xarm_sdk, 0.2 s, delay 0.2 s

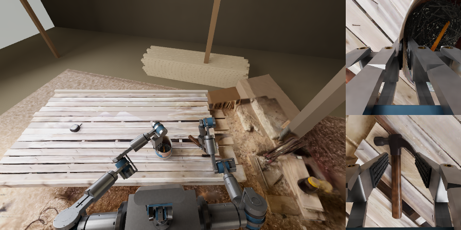R 522 -354 237, -1 -25 -97, -61 77 -19, 45. L 522 54 230, -3 3 -100, 71 -70 -5, 5. Camera -75 -33 1360, 66 -4 -75, -7 -100 0
right.set_servo_cartesian([521.9, -354.2, 237.3, -168.8, -9.4, -143.8])
right.set_gripper_position(409)
left.set_servo_cartesian([522.0, 53.9, 229.6, -177.3, -0.1, 45.6])
left.set_gripper_position(47)

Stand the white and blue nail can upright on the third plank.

right.set_servo_cartesian([521.8, -354.1, 237.1, -168.9, -9.4, -143.8])
right.set_gripper_position(429)
left.set_servo_cartesian([522.8, 53.5, 228.8, -177.4, -0.1, 45.5])
left.set_gripper_position(312)
